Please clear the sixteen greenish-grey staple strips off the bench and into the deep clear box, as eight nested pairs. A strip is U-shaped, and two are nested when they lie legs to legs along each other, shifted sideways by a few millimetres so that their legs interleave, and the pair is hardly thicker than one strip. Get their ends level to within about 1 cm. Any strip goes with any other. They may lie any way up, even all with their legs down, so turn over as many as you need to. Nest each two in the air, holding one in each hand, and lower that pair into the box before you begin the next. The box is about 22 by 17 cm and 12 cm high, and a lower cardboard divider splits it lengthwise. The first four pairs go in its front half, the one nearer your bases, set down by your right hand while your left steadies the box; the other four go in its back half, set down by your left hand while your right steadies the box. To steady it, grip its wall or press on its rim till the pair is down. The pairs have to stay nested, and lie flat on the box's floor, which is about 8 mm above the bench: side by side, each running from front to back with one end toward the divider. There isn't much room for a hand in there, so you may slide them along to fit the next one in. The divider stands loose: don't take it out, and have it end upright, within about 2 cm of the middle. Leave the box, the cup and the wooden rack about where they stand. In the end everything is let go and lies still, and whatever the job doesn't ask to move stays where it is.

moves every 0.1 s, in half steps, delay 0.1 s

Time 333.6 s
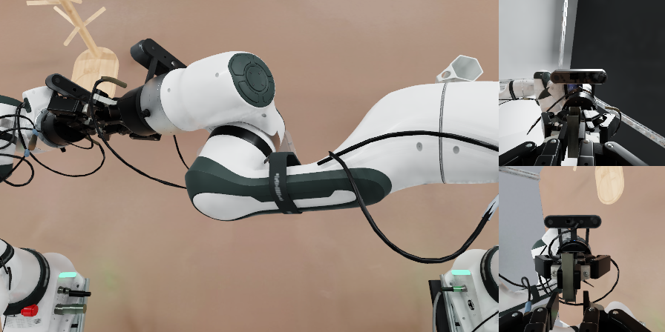C570 R432663327424564514563577488031e590606286 L435661334577438486439422512016e392601307

R496496490 L494500506
R498496496 L494500506
L494500504
L494500504
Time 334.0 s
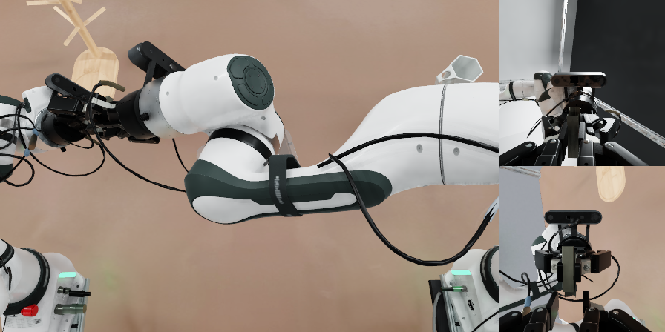C570 R432663326424564513563577489032e590606285 L435661334577438487439422512016e392601307

L494500504
R500500476500502498500 L510512518502502512490
R501504452 L528522532502506522490
R519518440506506492500 L542534533503510538490
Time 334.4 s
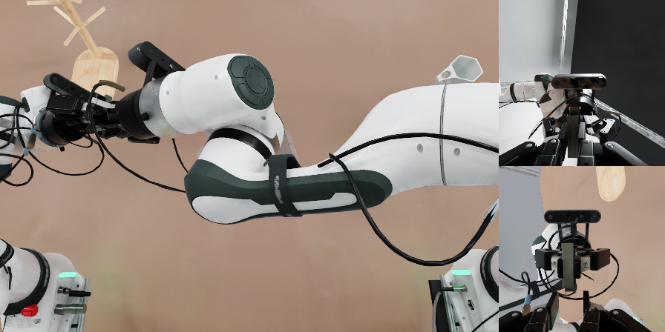C570 R432662325424564513563577489032e590606285 L434662336578439488440421511016e391601306

R539532443510510486500 L552536527503514546490
R563544459512512482500 L554532515503514552490
R578548475512514480500 L554528505501514552490
R586548491512514478468 L550524495501514552490
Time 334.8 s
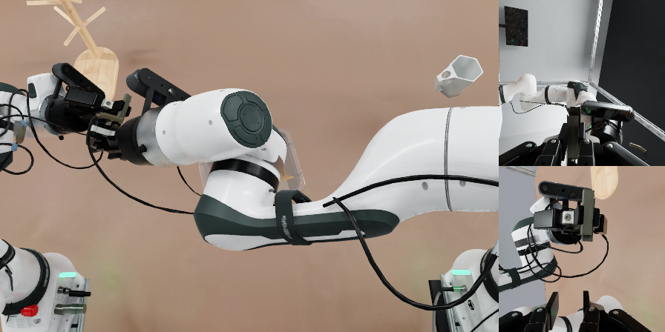C570 R435667316428567518567574492032e591604279 L441670341590460485461409512016e385596299

R590548499512514478468 L544522485501514550490
R590546499512514478470 L542522481501512548490
R588546497514514480485 L542524479501512548490
R586546493514512480500 L544530479503512550490e383510422
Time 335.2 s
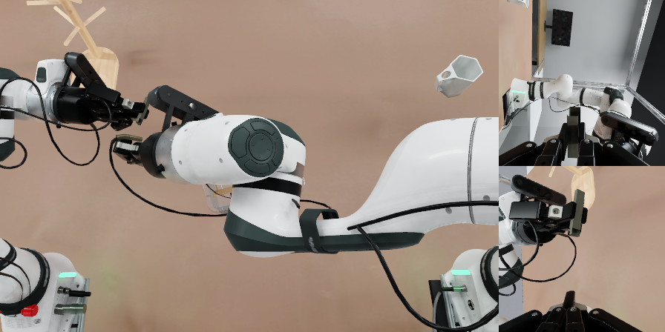C570 R446674316438574526575566493000e596601275 L448676342597485482488402514016e365592285

R584544491512512480500 L544538481503512554490e417510437
R584544491512512480500 L542540487505510554490
R582540493512512482500 L542542489505508556490
R582540495512512482500 L542546491505508556490
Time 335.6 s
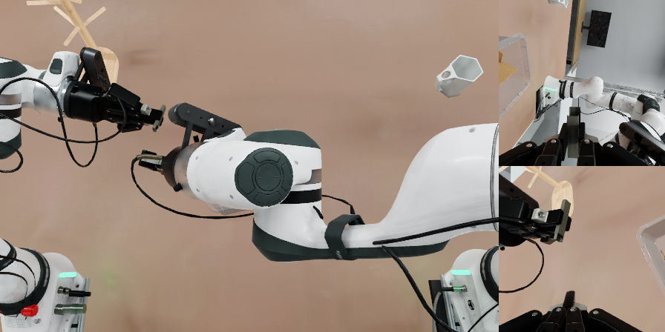C570 R457682315448578534582557493000e601598273 L455682341597510479513402515016e353592276

R582538495512510482500 L540548493505508558490
R580538495512510482500 L538548499505506558490
R580536495514510482500 L538546505507504558490
R578536497514510482500 L540542511507504558490
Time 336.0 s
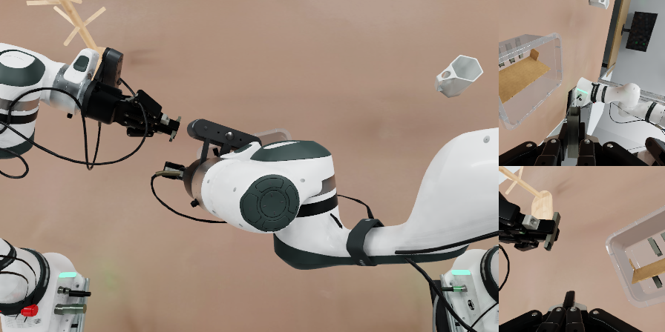C570 R468689314459582541588548493000e604596272 L462690339591536478540409515016e353592272

R578536497514510484500 L542540513509504558490
R576534497514510484500 L546542517509502558490e544492525
R576534497514510484500 L548546519509502560490e553492537
R574532497514510484500 L554552521509502560490
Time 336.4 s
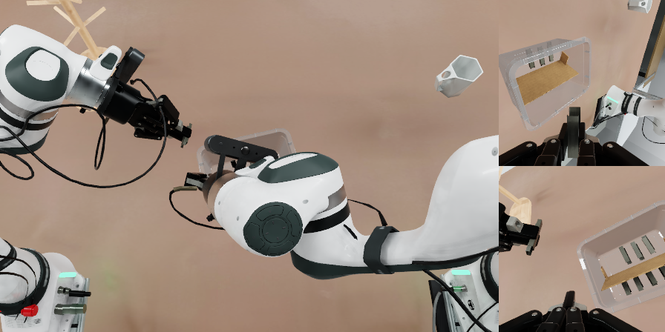C570 R480697314471583547592537492000e607595272 L466695338578559478563423514016e356591271

R574532497514510484500 L558554523509502560490
R572532497514510484500 L558558527511500560490
R572532497514510486500 L560562531513500562490e617492546
R570530497514510486500 L562562531513498562490e623496548
